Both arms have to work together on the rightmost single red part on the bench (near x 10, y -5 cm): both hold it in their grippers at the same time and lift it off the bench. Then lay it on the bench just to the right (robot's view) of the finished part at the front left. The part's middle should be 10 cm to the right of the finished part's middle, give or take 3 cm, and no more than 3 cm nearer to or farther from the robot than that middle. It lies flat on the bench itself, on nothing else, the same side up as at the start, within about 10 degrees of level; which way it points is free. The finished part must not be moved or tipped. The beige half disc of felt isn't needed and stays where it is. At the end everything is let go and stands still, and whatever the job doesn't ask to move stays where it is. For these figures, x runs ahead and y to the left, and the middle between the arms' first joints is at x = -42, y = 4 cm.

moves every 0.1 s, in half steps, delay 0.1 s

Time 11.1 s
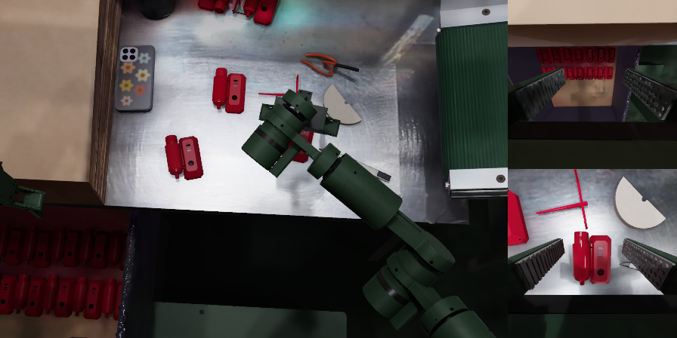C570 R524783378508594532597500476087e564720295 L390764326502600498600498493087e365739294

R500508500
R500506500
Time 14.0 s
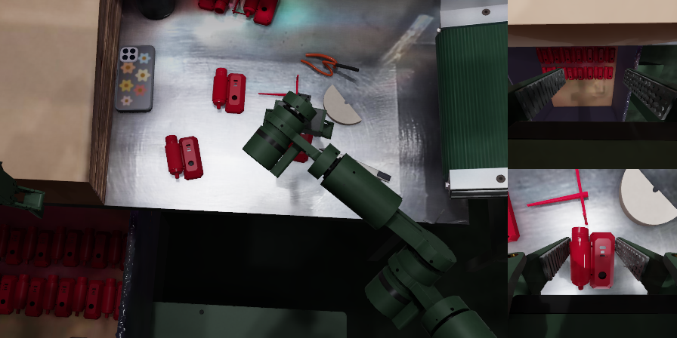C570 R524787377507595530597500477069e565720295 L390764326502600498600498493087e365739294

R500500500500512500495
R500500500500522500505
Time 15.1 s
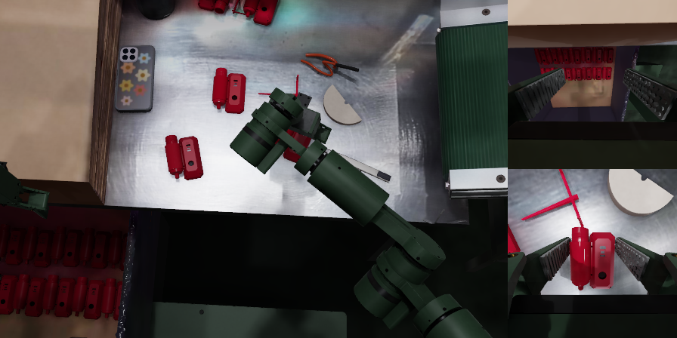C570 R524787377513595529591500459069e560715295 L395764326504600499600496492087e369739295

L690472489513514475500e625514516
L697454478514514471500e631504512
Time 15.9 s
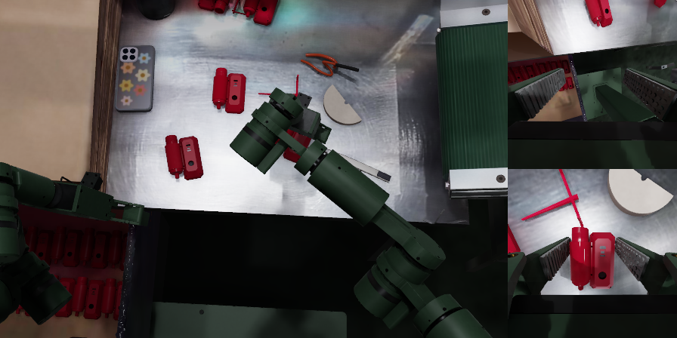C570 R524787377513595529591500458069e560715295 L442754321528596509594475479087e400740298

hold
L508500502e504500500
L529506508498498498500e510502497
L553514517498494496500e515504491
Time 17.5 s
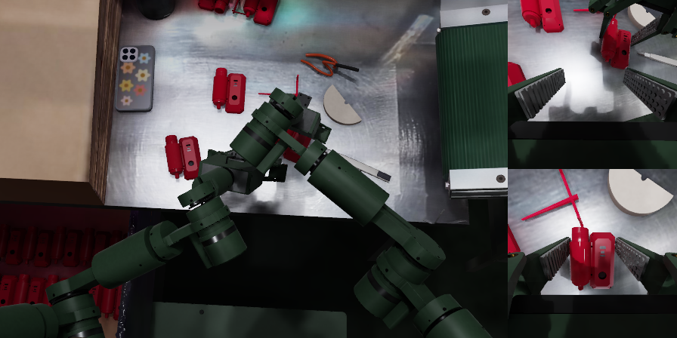C570 R524787377513595529591500458069e560715295 L504778358526583548595487471087e425743283

L563500520529518508500e523496483
L547498511520514507500e517498487
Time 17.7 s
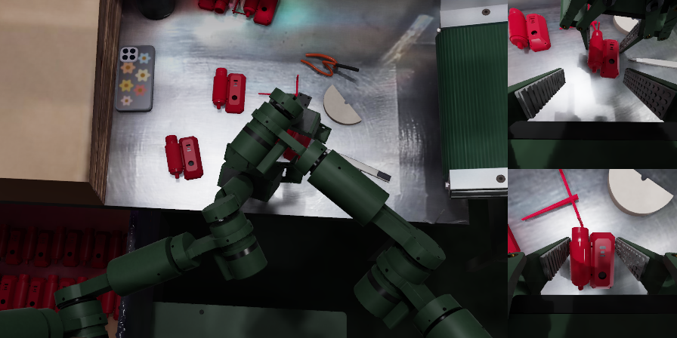C570 R524787377513595529591500458069e560715295 L512779362527578557593495463087e428742281

L526498504510508505500e512496493
L510498499e504498498
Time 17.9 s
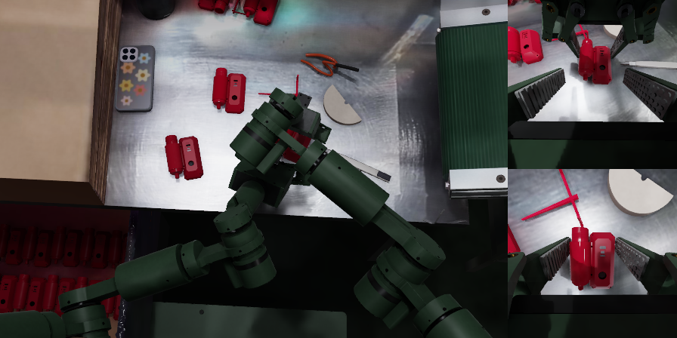C570 R524787377513595529591500458069e560715295 L516778363528575560591499459087e430742280

L502500500
hold
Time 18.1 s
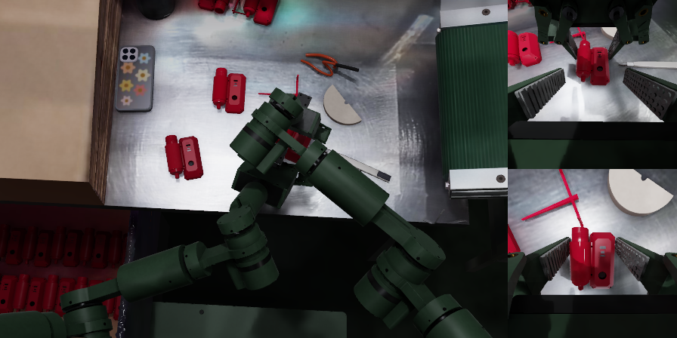C570 R524787377513595529591500458069e560715295 L517778362528574561591500458087e430742279

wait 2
L502506506
L503512510
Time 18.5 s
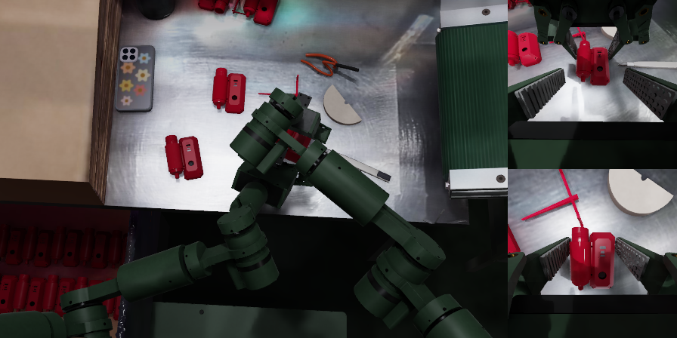C570 R524787377513595529591500458069e560715295 L517779363528574561591500458087e430742280

L503512510
L503510510e511500485
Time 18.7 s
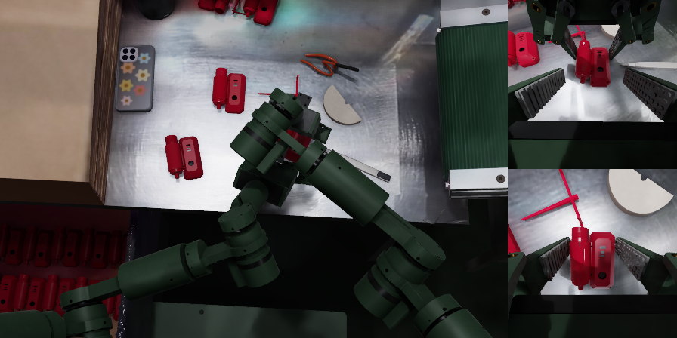C570 R524787377513595529591500458069e560715295 L518780364528574561591500458087e431742280

L503508510e513500483
L504510506
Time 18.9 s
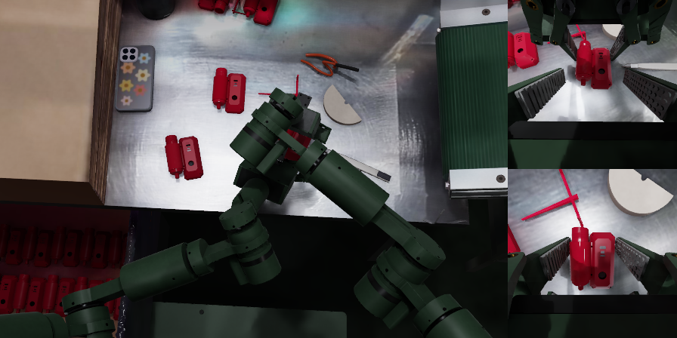C570 R524787377513595529591500458069e560715295 L518781365528574561591500458087e431741279

L502508506
L502506506
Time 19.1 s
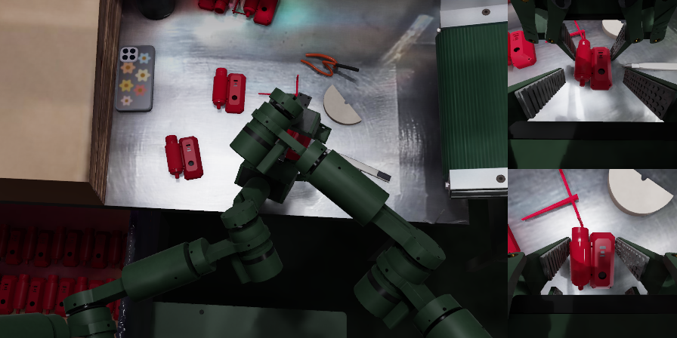C570 R524787377513595529591500458069e560715295 L518782366528574561591500458087e432741278

L502506506
L502506506
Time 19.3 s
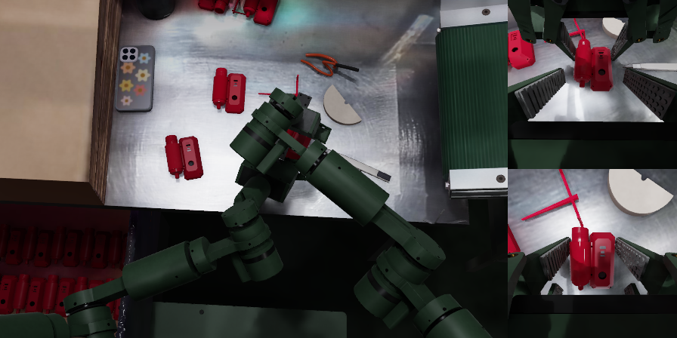C570 R524787377513595529591500458069e560715295 L519783366528574561591500458087e432741278

L502506506
L500504504
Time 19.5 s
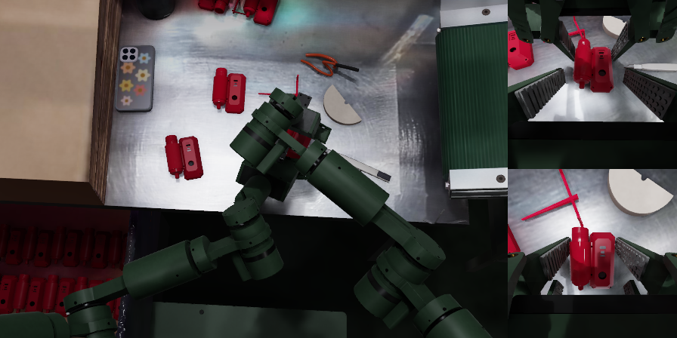C570 R524787377513595529591500458069e560715295 L519783367528574561591500458087e432741279

L500504504e506500492
L502504504e508500492
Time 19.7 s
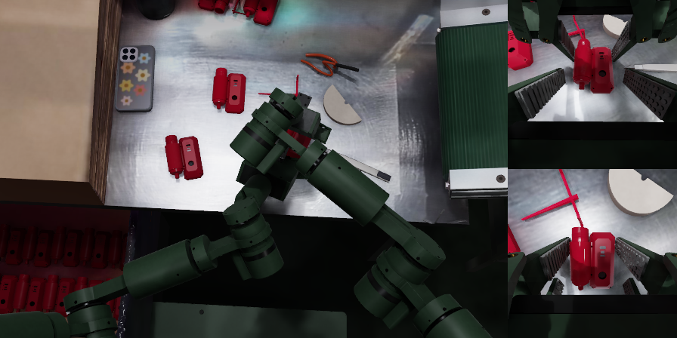C570 R524787377513595529591500458069e560715295 L519784368528574561591500458087e432741279

L502504502
L500504504
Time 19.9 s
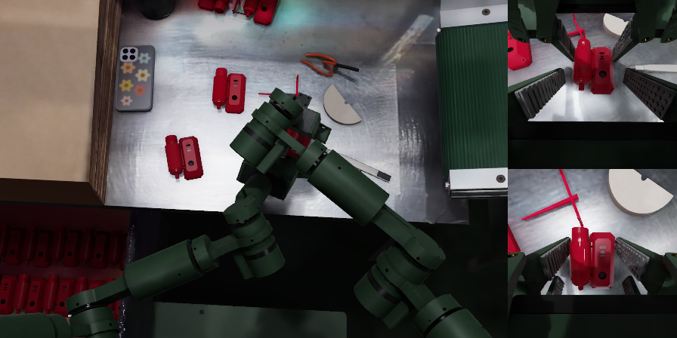C570 R524787377513595529591500458069e560715295 L519784368528574561591500458087e433741278

L500504504
hold
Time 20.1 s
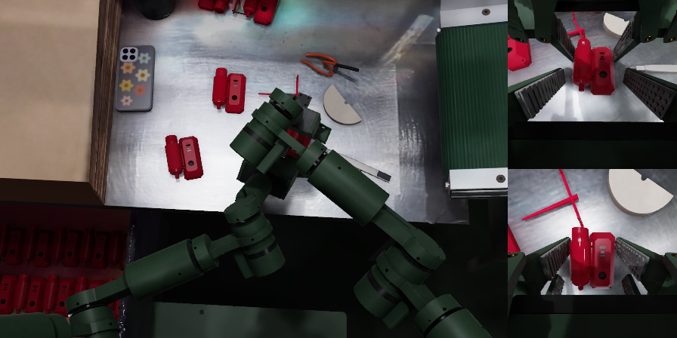C570 R524787377513595529591500458069e560715295 L519784368528574561591500458087e433741278

L502502502
L502504504
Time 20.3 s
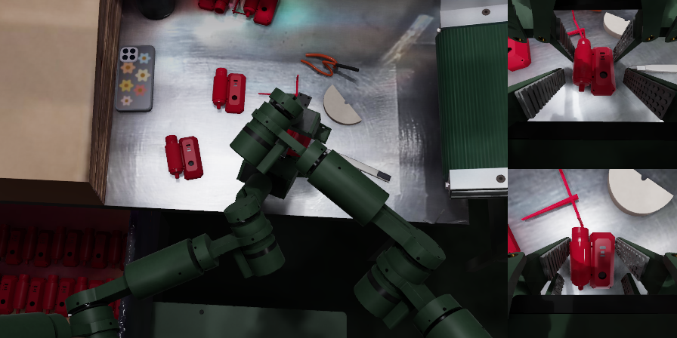C570 R524787377513595529591500458069e560715295 L519785369528574561591500458087e433740278

L500504504
L500502502
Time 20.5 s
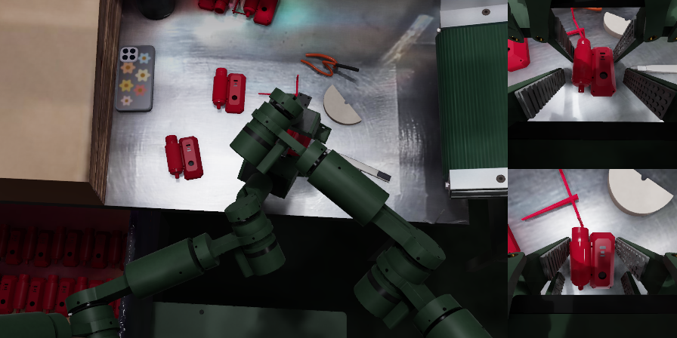C570 R524787377513595529591500458069e560715295 L520785369528574561591500458087e433740278

L502502502
L502504504
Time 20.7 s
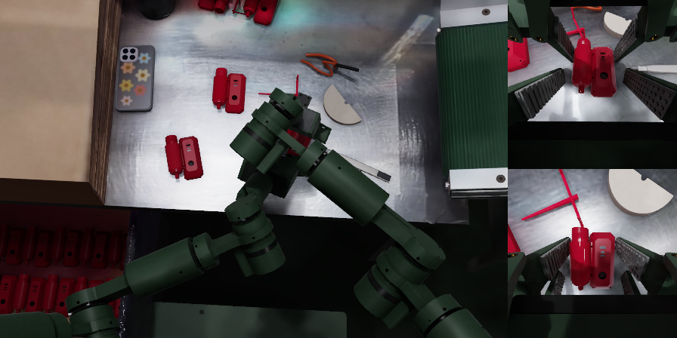C570 R524787377513595529591500458069e560715295 L520785369528574561591500458087e433740279

hold
hold
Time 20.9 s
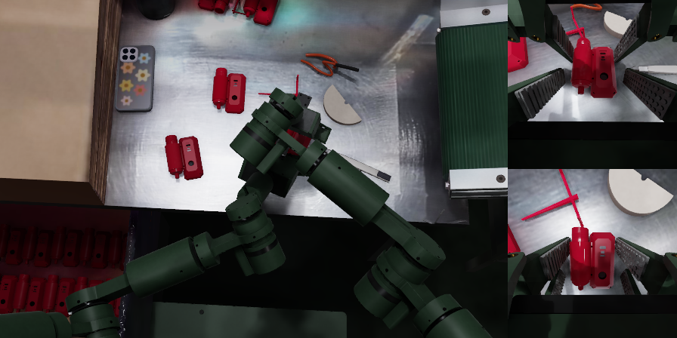C570 R524787377513595529591500458069e560715295 L520786370528574561591500458087e433740279

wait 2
L500500500500500500495
L500500500500500500495
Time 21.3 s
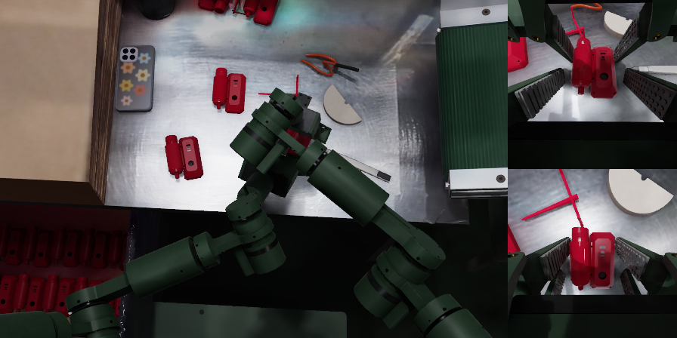C570 R524787377513595529591500458069e560715295 L520786370528574561591500458087e433740279

L500500500500500500495
L500500500500500500489
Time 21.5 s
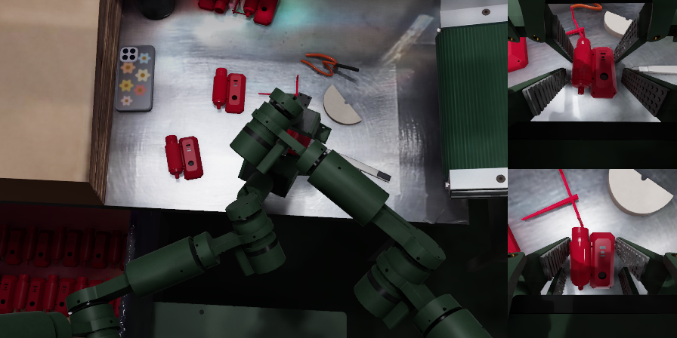C570 R524787377513595529591500458069e560715295 L520786370528574561591500458082e433740279

L500500500500500500489
L500500500500500500489
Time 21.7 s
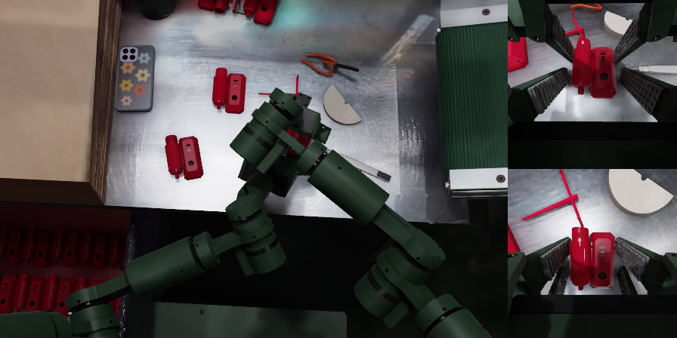C570 R524787377513595529591500458069e560715295 L520786370528574561591500458074e433740279

L498500500500500500489
L498500500500500500495
